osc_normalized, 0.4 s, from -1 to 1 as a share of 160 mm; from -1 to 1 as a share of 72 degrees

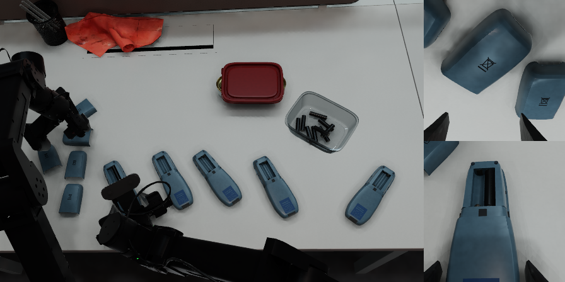R 274 276 16, 68 46 -58, 52 -85 -6, 63. L 467 409 52, 17 -20 -96, 74 68 -1, 55. Camera 13 8 882, 43 9 -90, 5 -100 -8

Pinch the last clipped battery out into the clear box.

[-0.042, -0.038, 0.249, 0.025, -0.089, -0.007, 0.46, -0.493, -0.396, 0.003, 0.099, 0.078, -0.094, -0.23]
